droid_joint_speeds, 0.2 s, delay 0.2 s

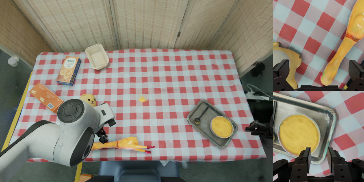R joints -18 -6 -26 -145 12 136 -68, 341 -526 171, 9 17 -98, -46 -87 -19, 25. L joints -12 -22 -2 -163 -1 141 1, 342 164 166, 0 0 -100, -86 -51 0, 85. Camera 246 -14 864, 38 2 -92, 2 -100 -2

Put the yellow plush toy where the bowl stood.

[0.00, 0.00, 0.00, 0.00, 0.00, 0.00, 0.00, 0.70, 0.25, 0.15, 0.03, 0.24, 0.02, -0.07, -0.48, 0.01]
